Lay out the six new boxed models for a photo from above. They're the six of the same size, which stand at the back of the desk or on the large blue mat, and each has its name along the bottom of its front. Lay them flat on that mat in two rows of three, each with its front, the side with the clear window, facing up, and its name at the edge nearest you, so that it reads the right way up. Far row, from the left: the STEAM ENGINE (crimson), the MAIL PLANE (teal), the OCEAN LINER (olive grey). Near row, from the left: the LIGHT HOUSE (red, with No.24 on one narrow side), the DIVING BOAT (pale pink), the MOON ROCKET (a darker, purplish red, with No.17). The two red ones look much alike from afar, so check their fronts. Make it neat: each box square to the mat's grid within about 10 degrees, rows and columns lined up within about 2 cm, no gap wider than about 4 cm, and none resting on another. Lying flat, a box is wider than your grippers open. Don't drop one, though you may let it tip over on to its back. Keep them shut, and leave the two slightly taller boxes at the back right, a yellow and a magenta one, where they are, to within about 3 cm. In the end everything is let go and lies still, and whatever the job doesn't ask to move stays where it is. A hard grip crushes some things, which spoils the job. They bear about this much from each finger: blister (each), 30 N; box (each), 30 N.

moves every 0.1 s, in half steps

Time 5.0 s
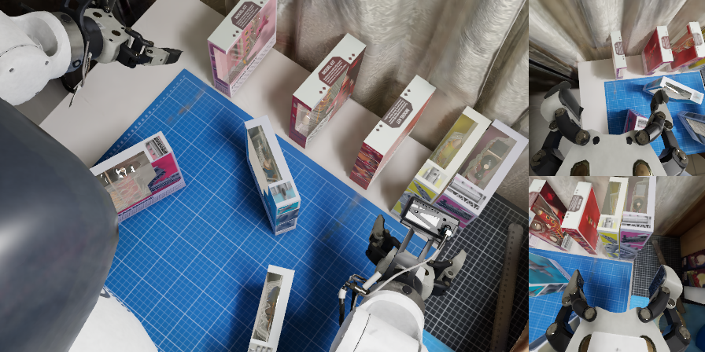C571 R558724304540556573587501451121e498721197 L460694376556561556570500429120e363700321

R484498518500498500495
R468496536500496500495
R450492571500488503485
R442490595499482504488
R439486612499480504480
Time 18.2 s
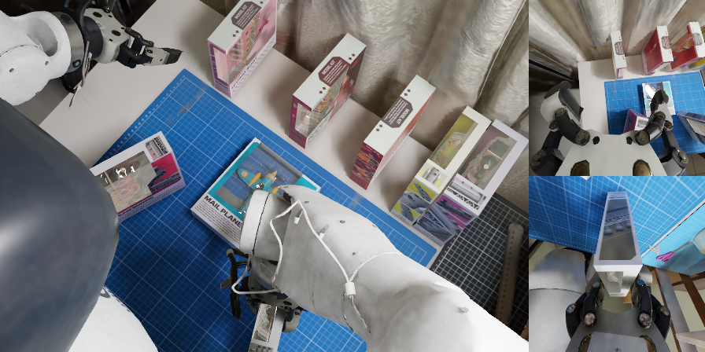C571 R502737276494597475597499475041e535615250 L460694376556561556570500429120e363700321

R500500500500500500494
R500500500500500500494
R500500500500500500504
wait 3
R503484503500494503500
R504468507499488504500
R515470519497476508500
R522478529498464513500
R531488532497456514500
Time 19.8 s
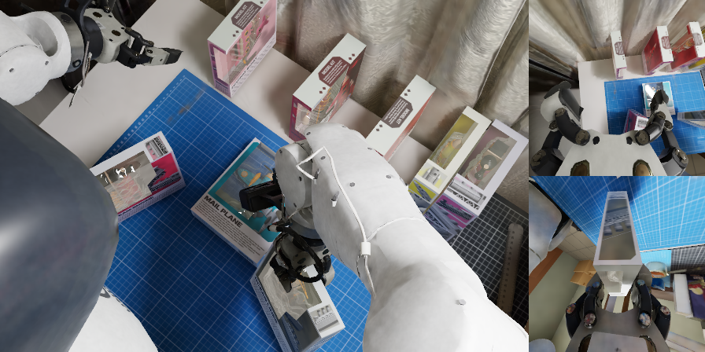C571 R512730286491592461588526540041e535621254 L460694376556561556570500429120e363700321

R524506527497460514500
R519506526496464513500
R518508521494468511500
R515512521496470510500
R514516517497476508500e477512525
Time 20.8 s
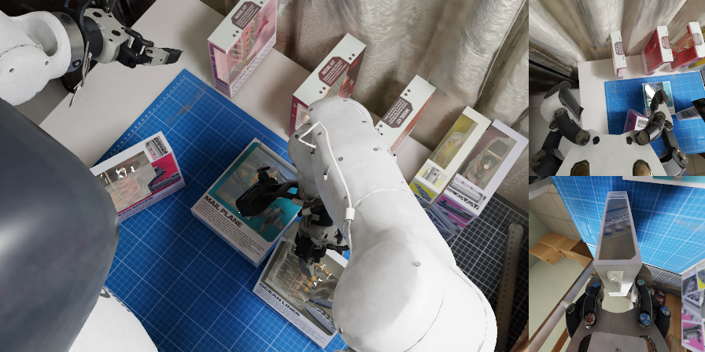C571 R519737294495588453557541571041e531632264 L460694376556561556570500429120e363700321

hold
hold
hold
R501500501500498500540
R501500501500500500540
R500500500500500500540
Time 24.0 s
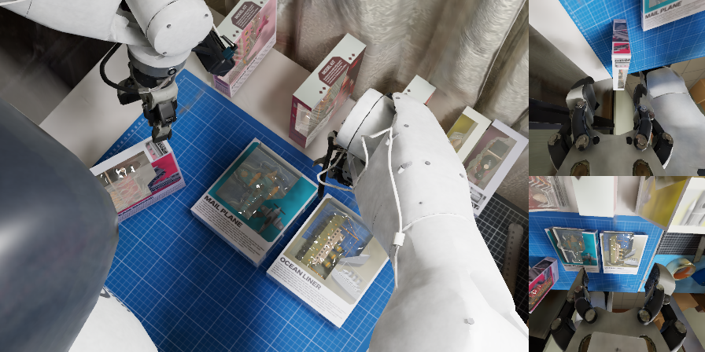C571 R538728321504600505582500443105e536620253 L456711344477596486552500414063e403611344

R515502524503508497500e506520506 L472562460507502490500
R501502510 L479548473501502496500
L489526489
L492510494
hold
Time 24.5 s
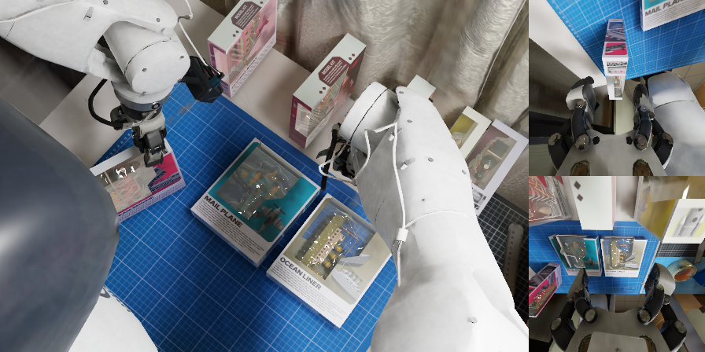C571 R539728323505600507580500440105e537622253 L452721339482598489550500414063e400612345

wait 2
L496520499
L494538494
L487556490
L486566488
L485558490
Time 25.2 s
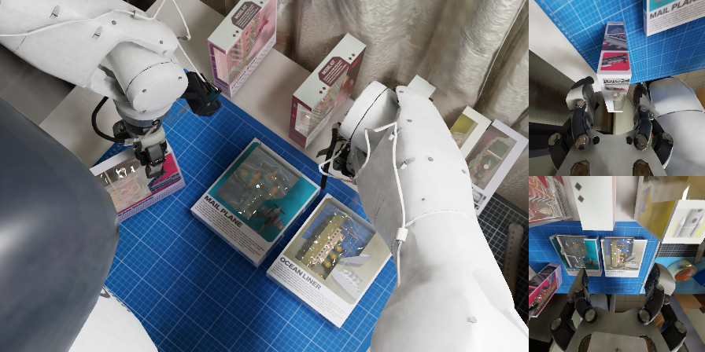C571 R539728324505600507580500440105e537623254 L451732337483598489551499414063e402618348

L486548491e503536514
L493526496501500501494e498524510
L501508496500498500494
L504498499499500499487
L503498500499500499487
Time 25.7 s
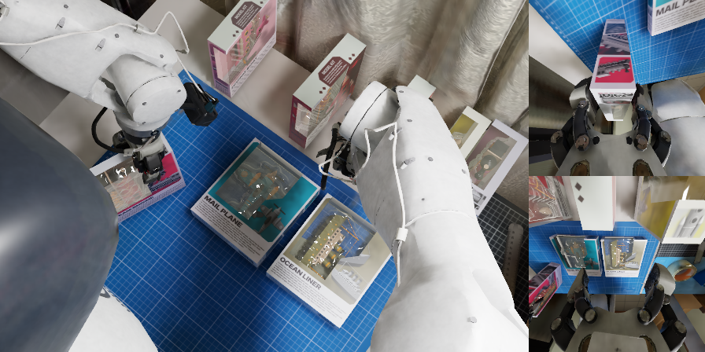C571 R539728324505600507580500440105e537623254 L449737337482598489551500414051e402622349

L501500501500500500487
L501500501500500500487
L501500499500500500489
L501500499500500500493
L500500500500500500494
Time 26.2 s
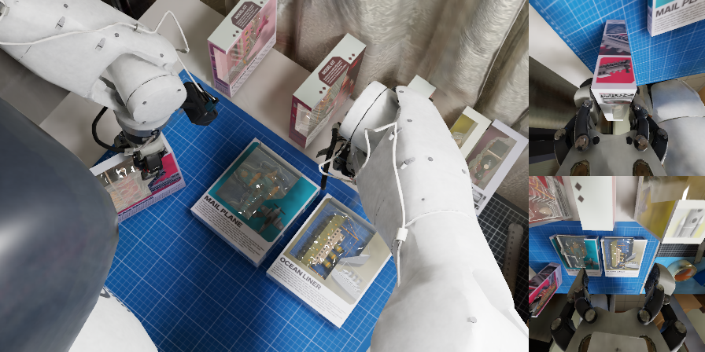C571 R539728324505600507580500440105e537623254 L449737337482598489551500414041e402622349

L500500500500500500494
L500500500500500500504
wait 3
L501482501497506500500
L503466503496512501500
L507468510492526500500
L508476511487538498500
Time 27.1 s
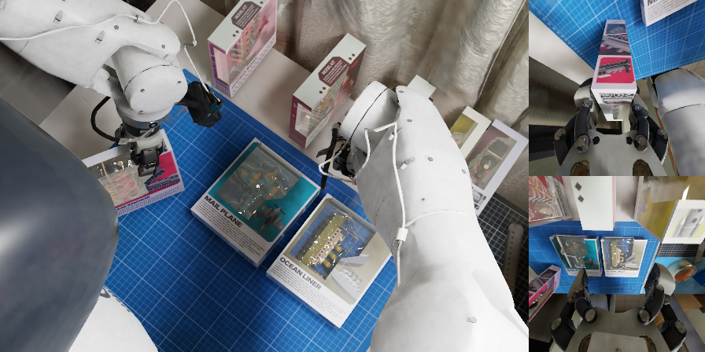C571 R539728324505600507580500440105e537623254 L450732337480597486537495407041e403620349

L508486514484546501500
L510490519480554503500
L513496516480554503500e524526505
L514500514480554503500e525530503
L515504510479550501500
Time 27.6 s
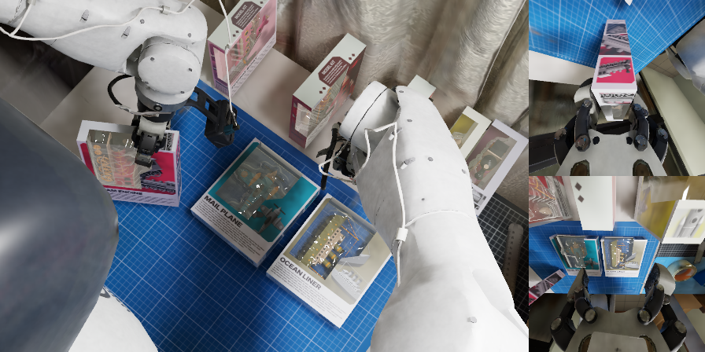C571 R539728324505600507580500440105e537623254 L452730340470594481493478403041e408623349

L515504513483546500500
L515506510484542501500
L515506507484538501500
L514510509486534500500e536506488
L514512509489530500500e537504486
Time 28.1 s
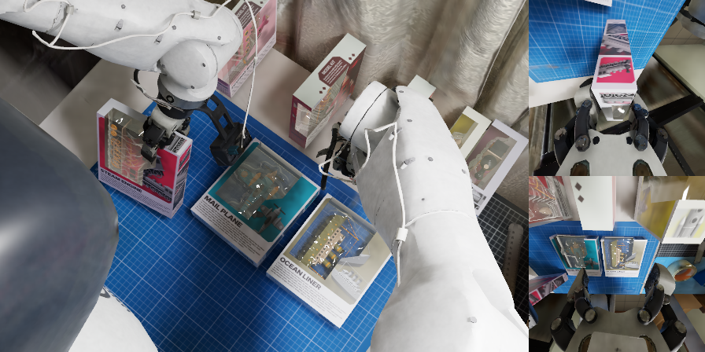C571 R539728324505600507580500440105e537623254 L456732342462590480455463419041e417629347

L507514510493526501500
L506520509494522500500
L506524503494514500500
L506524500494508500500
L503516500
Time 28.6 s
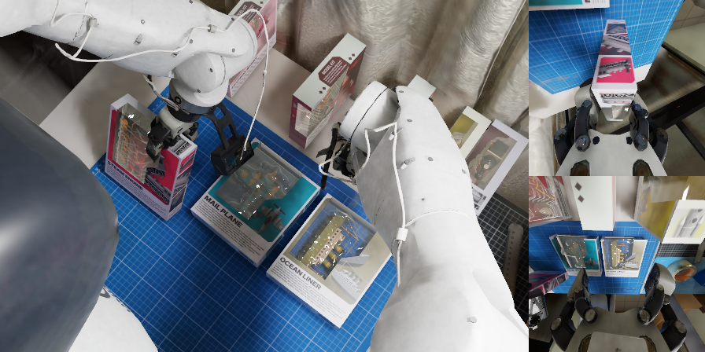C571 R539728324505600507580500440105e537623254 L457737344459589481443459428041e421633346

L500506500
Le504492496
Le504492496
hold
hold
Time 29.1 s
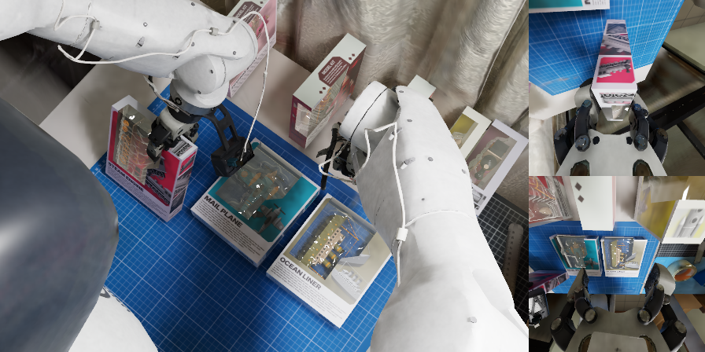C571 R539728324505600507580500440105e537623254 L457737343459589481443459429041e422633346

hold
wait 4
L500500500500500500540
L501500499500500500540
L500500500500500500540
L500500500500500500534
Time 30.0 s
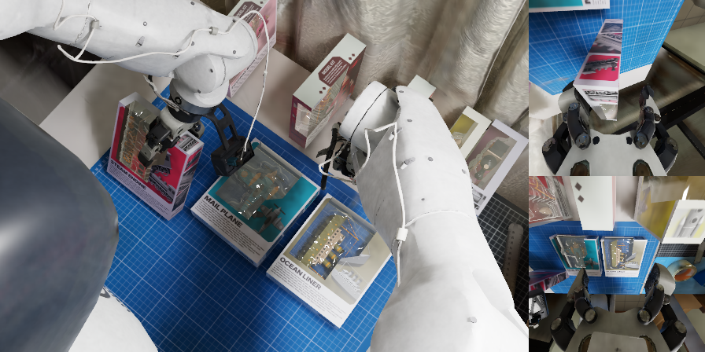C571 R539728324505600507580500440105e537623254 L457737344459589481443459429084e422633346

L500500500500500500521
L500500500500500500509
hold
hold
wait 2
L506484506
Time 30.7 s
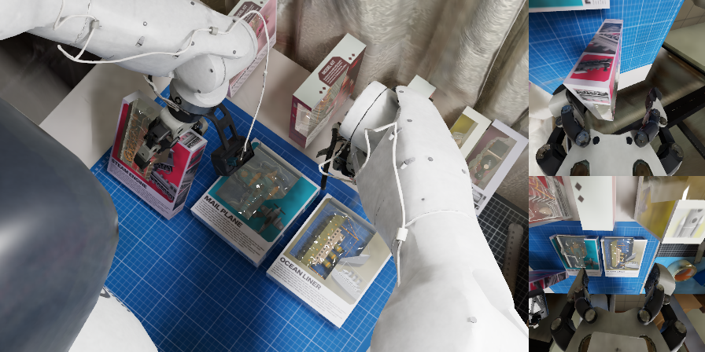C571 R539728324505600507580500440105e537623254 L457736344459589481443459429104e422632345

L510468510
L515446521
L518432524
L525444526510478496500
L528460523517458492500
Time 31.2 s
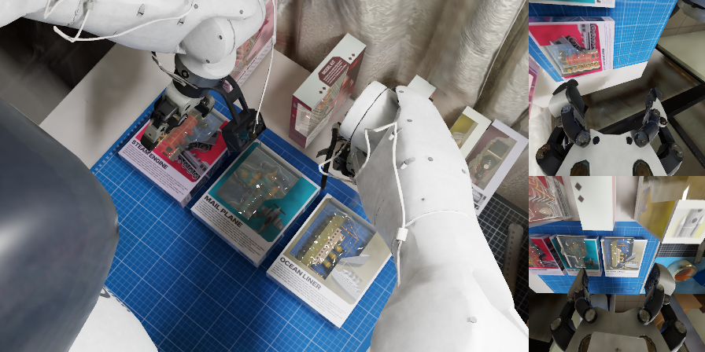C571 R539728324505600507580500440105e537623254 L462724348463591480451462421104e421625344

L524480524519450488500
L524492524519446482500
L518502524517448478500
L515506524517452472500e445470509
L511512523519454468494
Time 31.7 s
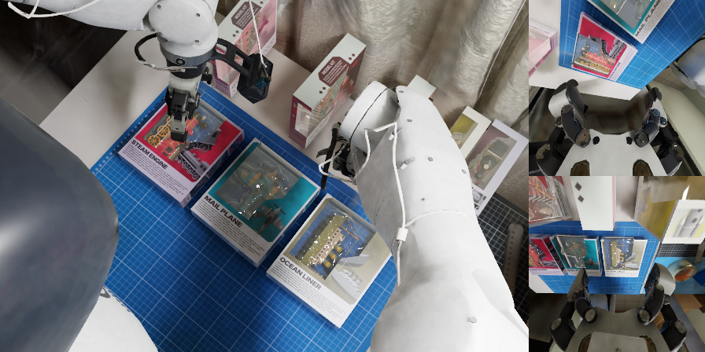C571 R539728324505600507580500440105e537623254 L469723354489598483485482403104e412619345

L507512524520456466494
L504516521519460465487
L504518521519462462487
L501522521519462462487e422522517
L498524521519462462487e425536517
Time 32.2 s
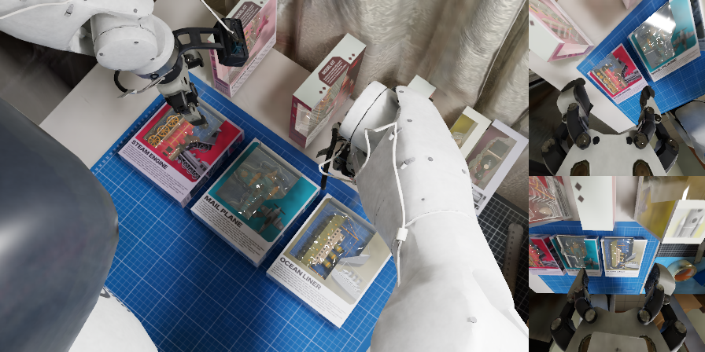C571 R539728324505600507580500440105e537623254 L472727363527596508522502402086e393617348

L501526516518464461487
L500528517519466462487
L497532517520468464487
L497534517520468464491
L497536517520470464495e472596514
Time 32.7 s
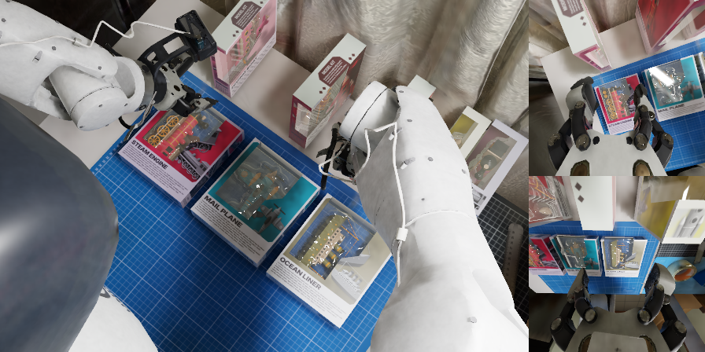C571 R539728324505600507580500440105e537623254 L474732371553575540554507416064e382631353

L496538518520470464500e479608510
L496542518520470466500
L495544521522470468500
L500548523522474471500
L503552523519476473500
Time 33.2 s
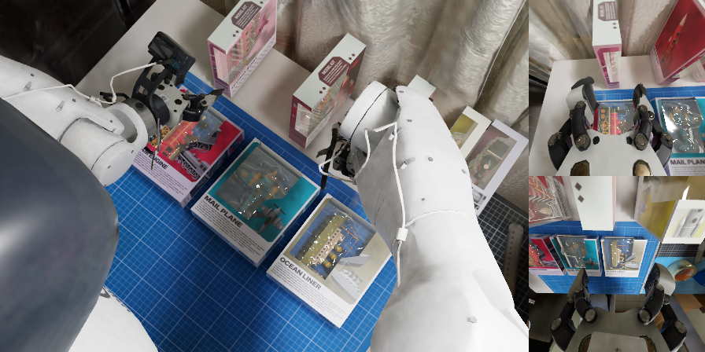C571 R539728324505600507580500440105e537623254 L474739378559543569575502434063e381659353

L505550523510482485500
L508546520504490493500
L508520514503496497500
L501508504
hold
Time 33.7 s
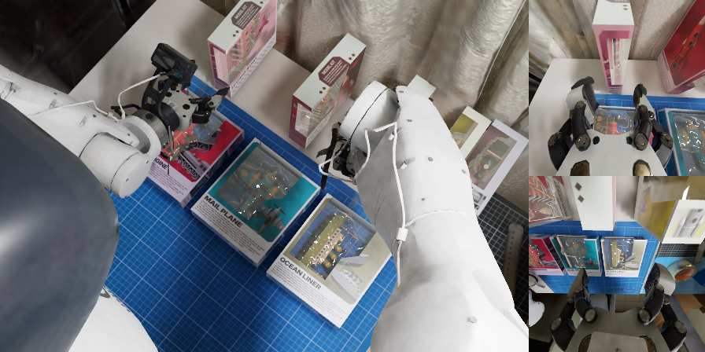C571 R539728324505600507580500440105e537623254 L476747382556534576581500441063e386671350

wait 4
L510508513507500496500
L518514527514500489500
L528520540516500487500
L533524551516500490500
L533516549513500493500
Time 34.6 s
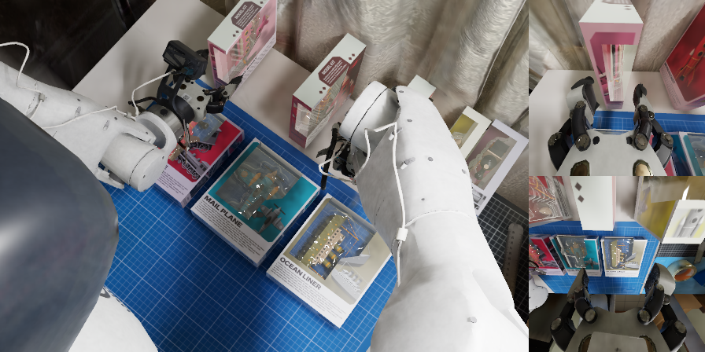C571 R539728324505600507580500440105e537623254 L483751392558521579580500441063e392678347

L526510541509498494500
L515504521504500496494
L504502504501500499494
L499502499500500500487
L499502499500500500487
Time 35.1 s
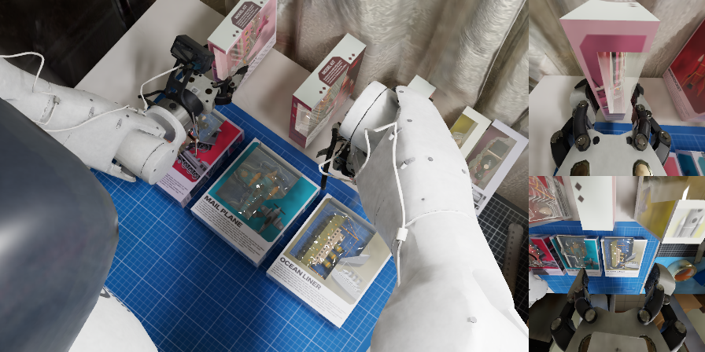C571 R539728324505600507580500440105e537623254 L485752395558517579581500441051e396680345

L500500500500500500487
L500500500500500500487
L500500500500500500489
L500500500500500500493
L500500500500500500494
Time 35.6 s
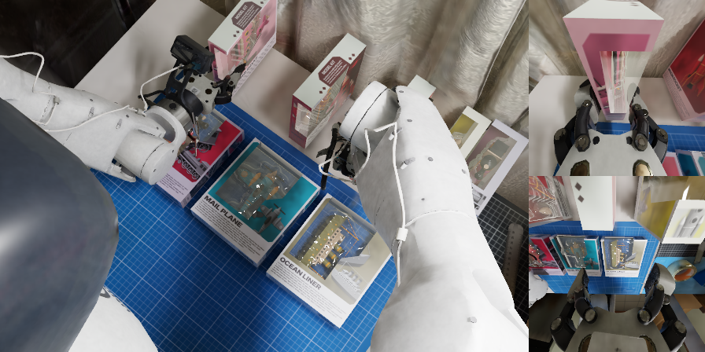C571 R539728324505600507580500440105e537623254 L485752395558517579581500441041e396680346

L500500500500500500494
L500500500500500500504
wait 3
L499484493499502501500
L495466486497502503500
L492446469491506506500
L491438453484512507500
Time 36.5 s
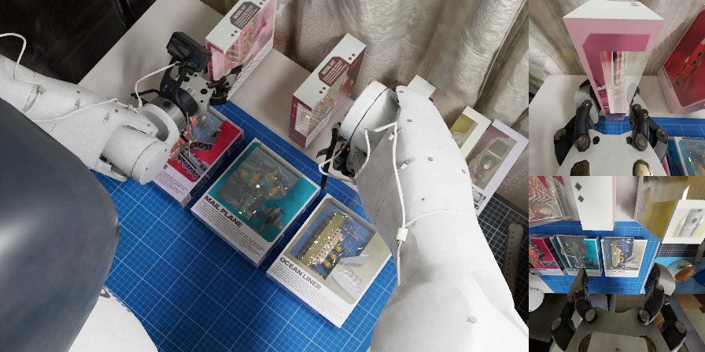C571 R539728324505600507580500440105e537623254 L484745390560524577579500439041e390673349

L487428432477518508500
L481424418472520511500
L477426405467522509500
L473430401466524508500
L470442398460526508500
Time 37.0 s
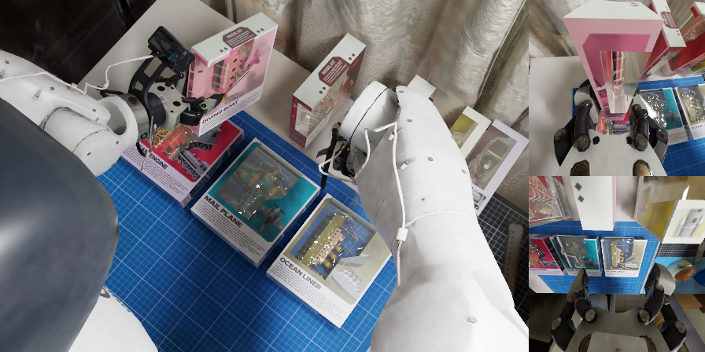C571 R539728324505600507580500440105e537623254 L477731367568551552566486426041e373652352

L470448398457524505500e408448475
L469460399456522504500e413470468
L472470399455522502500
L473480401453522504500
L472490399452522505500
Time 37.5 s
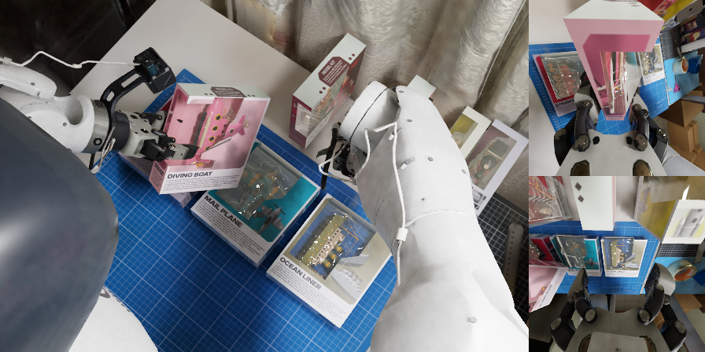C571 R539728324505600507580500440105e537623254 L469725339571569509552456426041e355643345

L473494401452520505500
L473498401450520506500
L477506399449520508500
L479512404449518508500e504522504
L483526408455516508500e520530512
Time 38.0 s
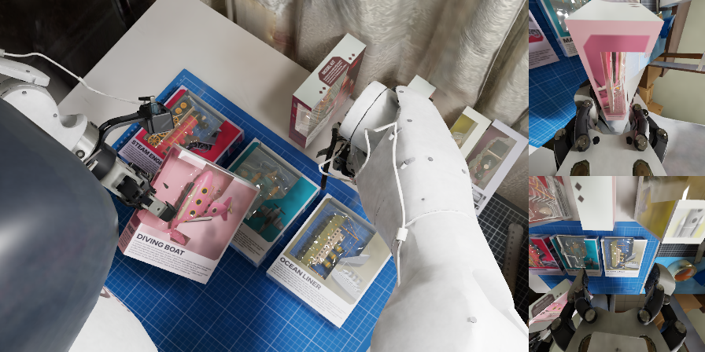C571 R539728324505600507580500440105e537623254 L463726312564567464544429445041e353645344

L487534412457514508500
L491548422465514509500
L495558432473512510500
L497562445477510508500
L499560456482508507500
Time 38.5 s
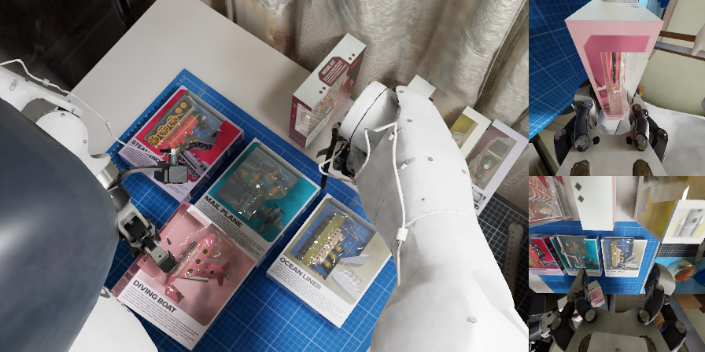C571 R539728324505600507580500440105e537623254 L462739295555558440544419461041e366654350

L499556470489506505500
L499550479493504504500e525542500
L499542487e514534497
L500532492
L501516496
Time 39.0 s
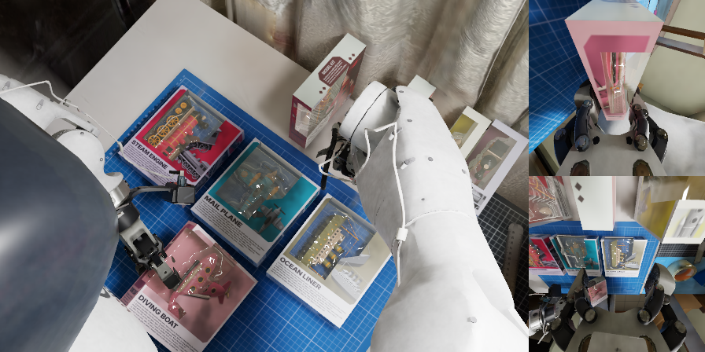C571 R539728324505600507580500440105e537623254 L462749291552557437545418464041e372661351

L499504499
hold
hold
L501498499499500499540
L501498499499500499540
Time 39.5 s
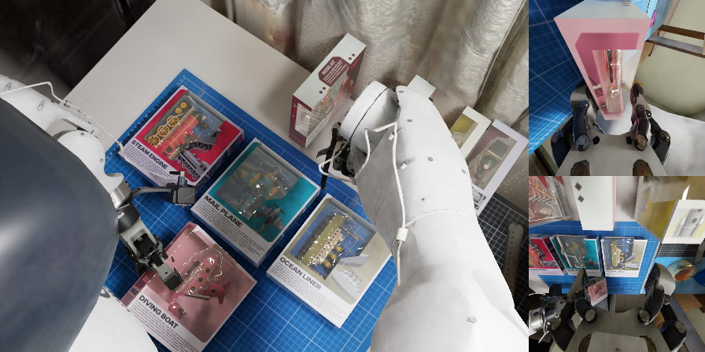C571 R539728324505600507580500440105e537623254 L462749291552556436545418464062e372661351

L499502499500500500540
L499500499500500500534
L500500500500500500521
L500500500500500500509
hold
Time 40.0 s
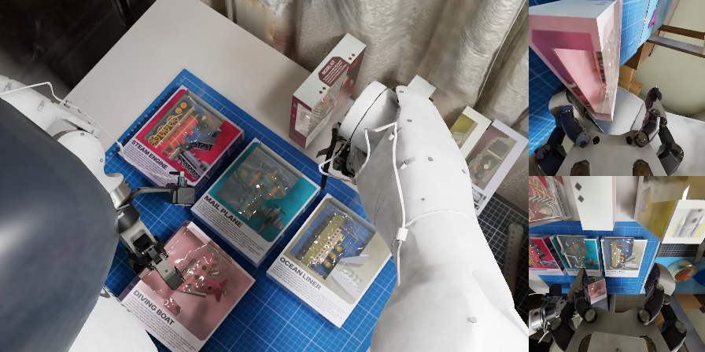C571 R539728324505600507580500440105e537623254 L462750291552557436545418464105e372661350

hold
hold
hold
L487490510
L476478518
L470462529
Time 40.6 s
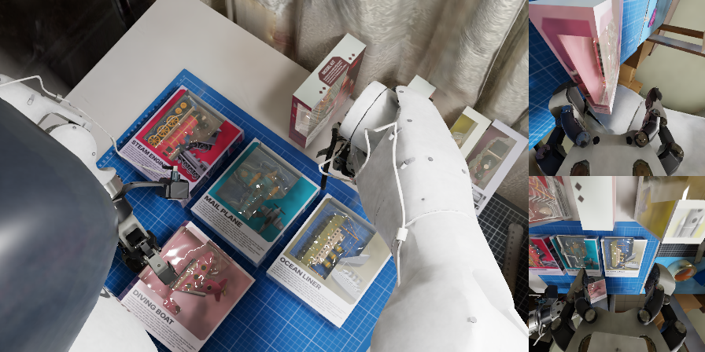C571 R539728324505600507580500440105e537623254 L459748293552557436545418464105e369660350

L468448536503498500500
L508450540517484509500
L545458537527472516500
L566456531532470513500
L570466532538468513500e535502513
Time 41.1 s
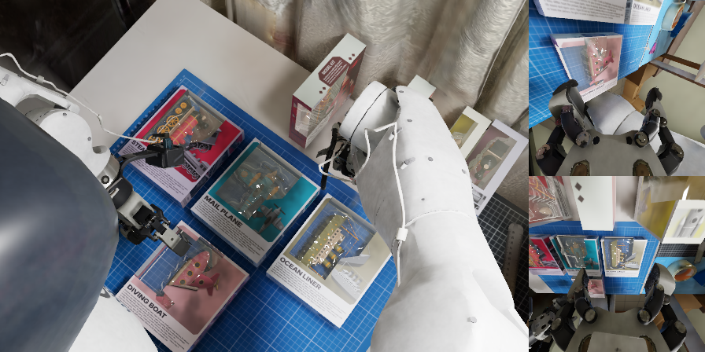C571 R539728324505600507580500440105e537623254 L463738303555572458561431461105e363652349

L570470529541472513494e558516519
L569474528539474512494
L566482531542478506487
L565490532544482502487
L560500536544486499487
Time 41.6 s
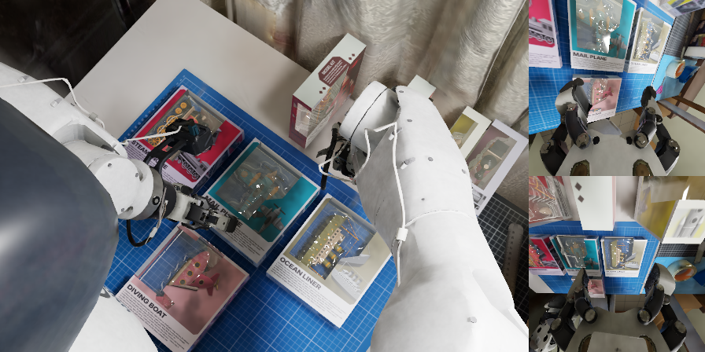C571 R539728324505600507580500440105e537623254 L481734316553585509578456455088e385659353

L560506545547488496487e598524497
L557512553550490496487e599516493
L557516562555494497487
L556520569557496495487
L553526569555498497490
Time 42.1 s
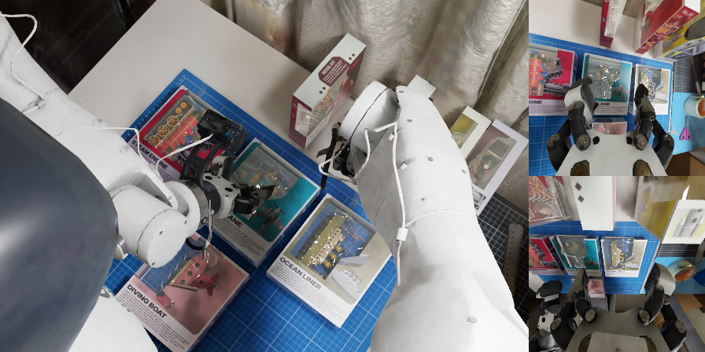C571 R539728324505600507580500440105e537623254 L497736332555566552580477445066e407666349

L551530578555502497495e578508474
L551530584555504497500e574504473
L548532587548504495500
L546536581540504495500
L530538560525502498500
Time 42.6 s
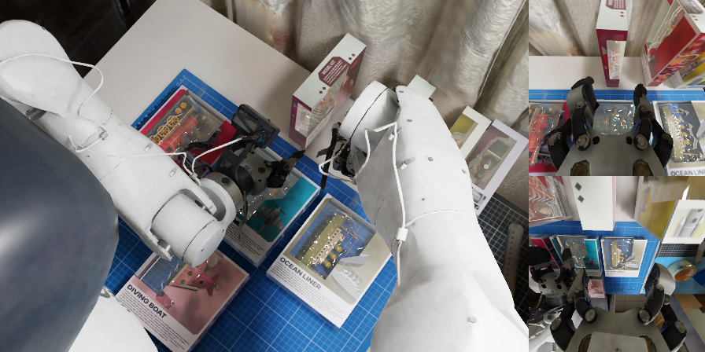C571 R539728324505600507580500440105e537623254 L509744352560537571577498436063e422669343

L521536538511500500500e539502476
L511520517e528494486
L507500507
L503498503
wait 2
L511506514507502493500
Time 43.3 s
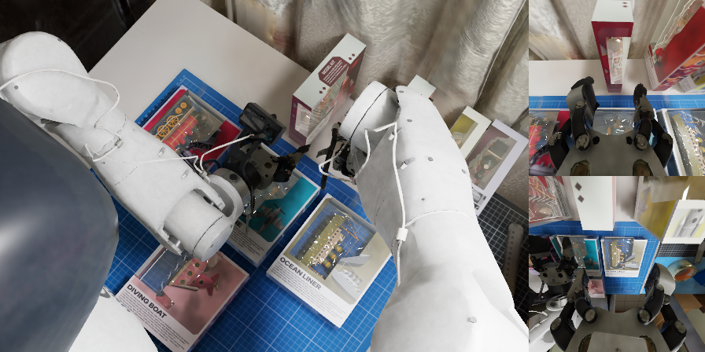C571 R539728324505600507580500440105e537623254 L512747356560533572577499436063e427670339

L519512529514502489500
L528522543516500490500
L539522551514498489500
L535516547511498492500
L526512539509500494500
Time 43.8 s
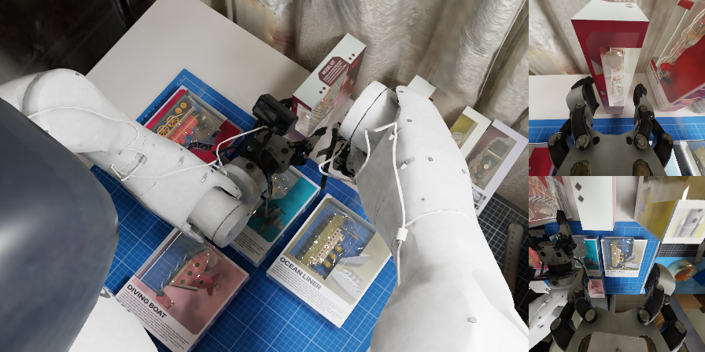C571 R539728324505600507580500440105e537623254 L520751366563519575577499436063e432677332

L515506521506500497494
L503504506503498500494
L500504497500500500487
L499502499500500500487
L499500501500500500487
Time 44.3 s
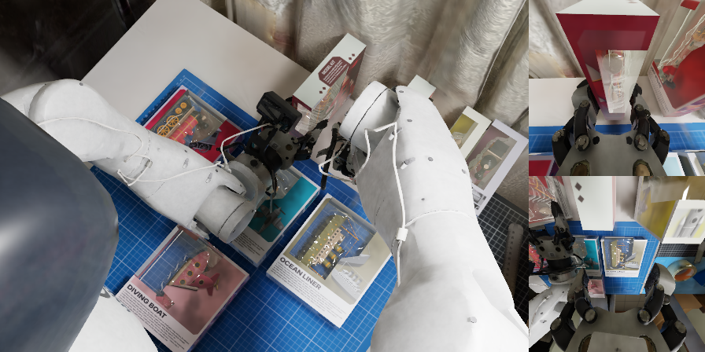C571 R539728324505600507580500440105e537623254 L522752368563517576577500436046e433679330

L499500501500500500487
L500500500500500500489
L500500500500500500493
L500500500500500500494
L500500500500500500494
